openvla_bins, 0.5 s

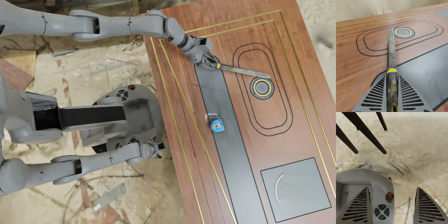R -66 218 1252, 21 10 97, 25 96 -15, 119. L 227 -244 1029, 69 25 68, -21 97 -15, 28. Base. Camera 1003, 0 -15 -99

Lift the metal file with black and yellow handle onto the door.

128 128 128 128 128 128 253 132 126 127 129 129 125 0 128 128 128
